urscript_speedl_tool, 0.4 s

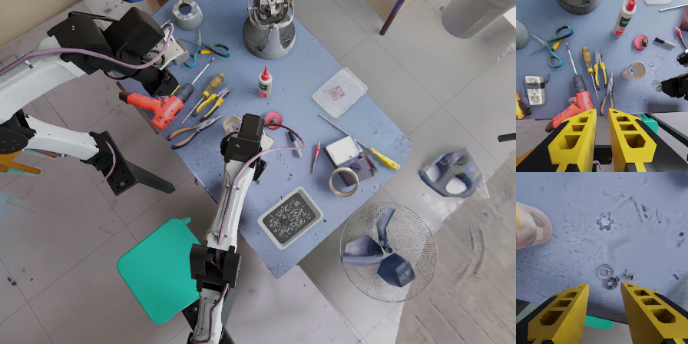R -29 841 187, 1 100 10, 84 4 -54, 42. L -223 670 366, 33 93 18, 64 -8 -76, 16. Camera 903, 0 98 20, 100 0 0

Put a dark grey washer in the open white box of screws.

speedl(in_tool([-0.001, 0.000, 0.002, -0.01, 0.01, 0.00]), a=5) # right
rq_move(140) # right
speedl(in_tool([0.000, 0.000, 0.000, 0.00, 0.00, 0.00]), a=5) # left
rq_move(214) # left
